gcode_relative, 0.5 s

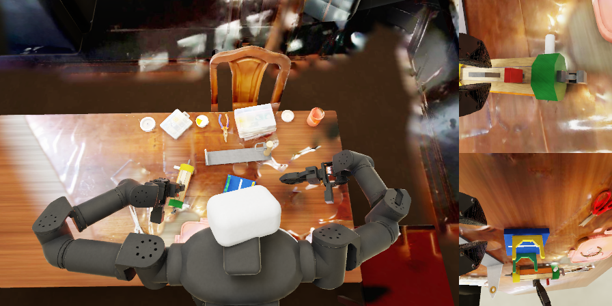R 329 -221 78, -1 88 -48, 14 48 87, 21. L 317 253 78, 31 -16 -94, 26 96 -8, 20. Camera 28 25 1325, 33 0 -94, -2 -100 0

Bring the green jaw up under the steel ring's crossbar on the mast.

T1 G91 G1 X0.0 Y0.0 Z0.0 A0.0 B0.0 C0.0 S21.7
T2 G91 G1 X3.5 Y0.2 Z-0.4 A4.7 B18.2 C-0.7 S20.9
